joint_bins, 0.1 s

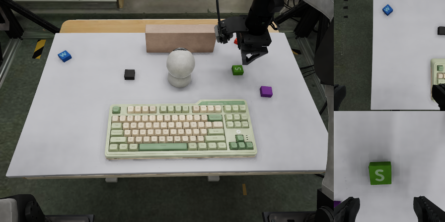R joints 11 134 122 -76 0 -79, 456 -201 73, 4 1 -100, 100 0 4, 51. L joints 13 76 98 -83 5 11, 275 336 307, 49 1 -87, 1 -100 -1, 81. Camera -47 36 550, 54 -2 -84, -2 -100 1

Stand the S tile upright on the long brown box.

128 129 129 127 128 128 159 128 128 128 128 128 128 255
